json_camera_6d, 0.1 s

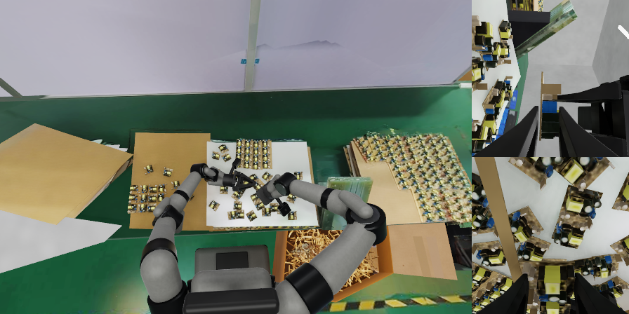R 126 158 1091, -13 22 97, -78 58 -24, 34. L 78 119 1121, 99 13 -7, -1 -42 -91, 16. Camera 1163, 1 -40 -91
{"right": {"position": [0.126, 0.158, 1.091], "rotation": [0.615, 0.782, -0.100, -0.778, 0.581, -0.238], "gripper": 0.034}, "left": {"position": [0.078, 0.119, 1.121], "rotation": [0.151, -0.895, 0.419, -0.008, -0.425, -0.905], "gripper": 0.016}}

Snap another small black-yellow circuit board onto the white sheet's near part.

{"right": {"position": [0.124, 0.158, 1.098], "rotation": [0.619, 0.780, -0.089, -0.774, 0.587, -0.237], "gripper": 0.036}, "left": {"position": [0.078, 0.119, 1.121], "rotation": [0.151, -0.895, 0.419, -0.008, -0.425, -0.905], "gripper": 0.000}}
